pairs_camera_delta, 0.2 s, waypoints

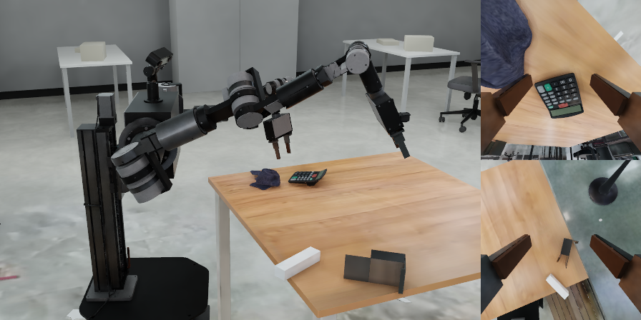R 439 -33 1412, 47 83 29, -4 35 -94, 74. L 189 -29 2271, 21 95 23, 62 -31 72, 74. Base. Head -14 36. Camera 851, 0 -94 -34

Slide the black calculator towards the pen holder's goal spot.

R: position x=+0 y=+0 z=+0 rotation rx=+0.0 ry=+0.1 rz=+0.0 | L: position x=+4 y=+14 z=-12 rotation rx=-0.7 ry=-6.3 rz=-1.1 | base forward=+0 left=+0 turn_left=+0.0 | head pan=+0.1 tilt=-0.1
